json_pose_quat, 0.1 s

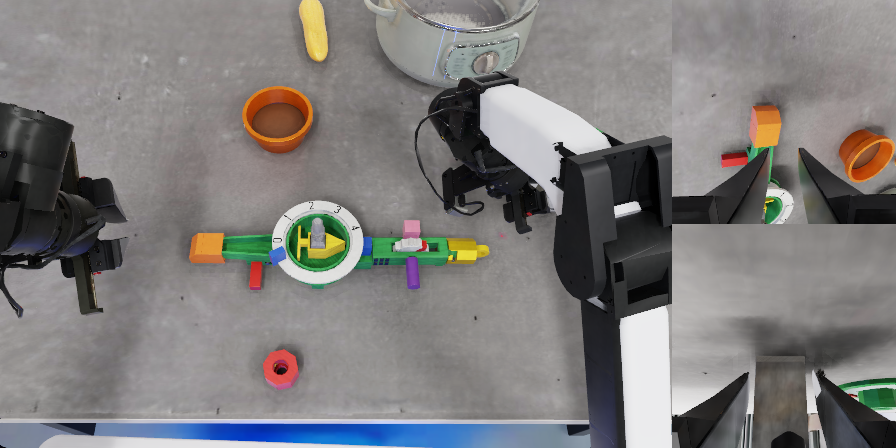R 420 -296 18, 2 -71 -70, 100 0 3, 39. L 271 232 163, 41 -13 -90, 90 21 38, 18. Camera 4 -1 706, 46 0 -89, 3 -100 2
{"right": {"position": [0.420, -0.296, 0.018], "rotation": [0.280, 0.655, 0.650, -0.263], "gripper": 0.039}, "left": {"position": [0.271, 0.232, 0.163], "rotation": [0.204, 0.623, 0.751, 0.081], "gripper": 0.018}}

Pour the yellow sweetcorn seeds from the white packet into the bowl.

{"right": {"position": [0.421, -0.296, 0.018]}}
